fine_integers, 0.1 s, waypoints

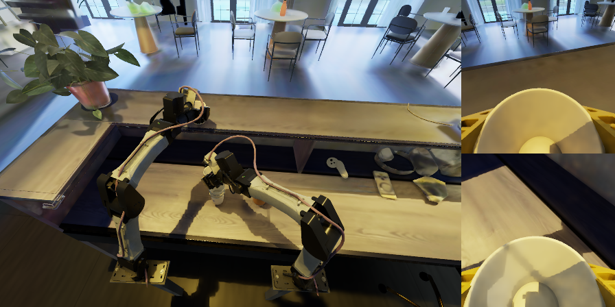R 339 51 203, 55 58 -60, 76 -65 7, 67. L 559 118 381, 92 -31 -24, -32 -95 0, 68. Camera -125 -44 857, 66 2 -75, 4 -100 1
33903,5109,20261,-23072,-11117,-11925,6705,55941,11830,38127,22998,-3802,17938,6765

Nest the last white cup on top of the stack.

34021,5184,19195,-21107,-9906,-14485,6248,55718,11871,40194,22944,-3760,17998,6280
